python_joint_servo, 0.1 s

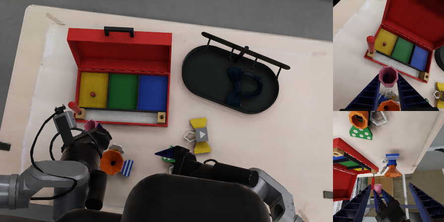R joints -7 -37 52 -115 -45 40 53, 178 48 138, 12 69 -71, -99 16 -1, 81. L joints -20 60 -74 -132 -14 79 -33, 267 223 140, 62 10 -78, 45 -86 25, 34. Camera 137 10 1222, 18 2 -98, 14 -99 0
right.servo_j([-0.114, -0.652, 0.900, -2.013, -0.789, 0.702, 0.918])
right.gripper.move(0.081)
left.servo_j([-0.343, 1.043, -1.293, -2.297, -0.248, 1.370, -0.580])
left.gripper.move(0.034)

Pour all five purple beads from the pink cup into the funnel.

right.servo_j([-0.082, -0.761, 0.849, -2.083, -0.890, 0.683, 0.862])
right.gripper.move(0.082)
left.servo_j([-0.371, 1.099, -1.250, -2.360, -0.128, 1.252, -0.591])
left.gripper.move(0.000)
